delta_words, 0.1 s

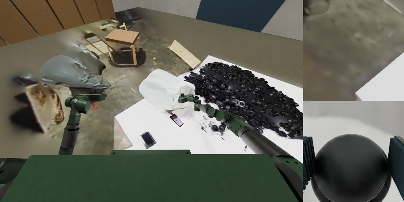R 325 867 688, -31 67 67, 91 0 42, 53. L -407 584 482, -2 69 73, 100 0 2, 86. Base. Camera 940, 0 81 59, 100 0 0

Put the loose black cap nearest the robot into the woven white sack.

R left 3 down 3 away 6 tipaway 0 close 40 L up 1 tipaway 0 B500500500
